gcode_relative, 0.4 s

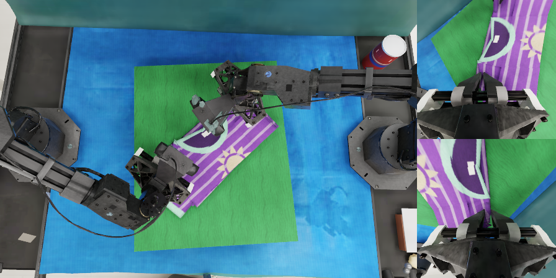R 106 -35 126, 17 14 -98, 77 60 22, 12. L -42 112 105, 65 -19 -74, -52 -82 -24, 0. Camera -157 33 816, 23 -2 -97, 2 -100 2

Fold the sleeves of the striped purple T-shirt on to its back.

T1 G91 G1 X0.2 Y0.3 Z0.4 A0.0 B0.0 C0.0 S0.0
T2 G91 G1 X0.0 Y0.0 Z0.0 A0.0 B0.1 C0.4 S0.0
